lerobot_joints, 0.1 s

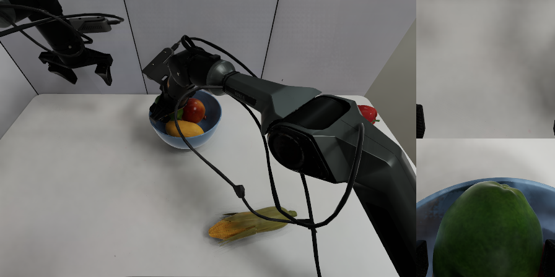R joints 39 145 -129 -4 47 -15, 481 87 99, 41 32 -85, 80 -58 17, 76. L joints -3 127 -119 -1 71 0, 512 289 171, 24 -1 -97, -5 -100 0, 89. Camera 10 -22 521, 65 0 -76, 1 -100 0
{"right_j1.pos": 38.5, "right_j2.pos": 145.0, "right_j3.pos": -129.1, "right_j4.pos": -3.9, "right_j5.pos": 46.8, "right_j6.pos": -14.7, "right_grip.pos": 77, "left_j1.pos": -3.2, "left_j2.pos": 126.9, "left_j3.pos": -118.7, "left_j4.pos": -0.7, "left_j5.pos": 71.0, "left_j6.pos": 0.3, "left_grip.pos": 89}

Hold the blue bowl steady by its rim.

{"right_j1.pos": 38.6, "right_j2.pos": 138.3, "right_j3.pos": -122.0, "right_j4.pos": -3.9, "right_j5.pos": 46.1, "right_j6.pos": -14.4, "right_grip.pos": 77, "left_j1.pos": -3.2, "left_j2.pos": 126.9, "left_j3.pos": -118.7, "left_j4.pos": -0.7, "left_j5.pos": 71.0, "left_j6.pos": 0.3, "left_grip.pos": 88}
